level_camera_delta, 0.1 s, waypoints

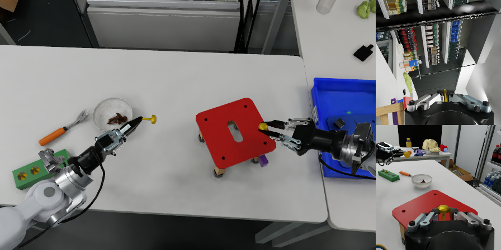R 194 702 351, -81 39 44, 44 -8 89, 21. L -118 661 352, 76 -18 62, -2 -97 -26, 5. Camera 896, 0 89 45, 100 0 0

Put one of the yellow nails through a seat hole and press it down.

R513501485503512521479 L501500500500500500495
